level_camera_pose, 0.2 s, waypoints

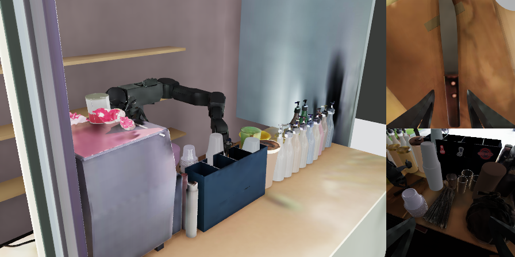R -250 541 1530, 81 44 -39, -44 0 -90, 99. L 150 777 1649, 5 99 -15, -95 0 -31, 44. Base. Camera 829, 0 34 94, 100 0 0
R437635633581544461456500410099 L538694662505599485405500469044 B500500500

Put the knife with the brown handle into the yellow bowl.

R437635632581544461456500410099 L538697661505599485405500469045
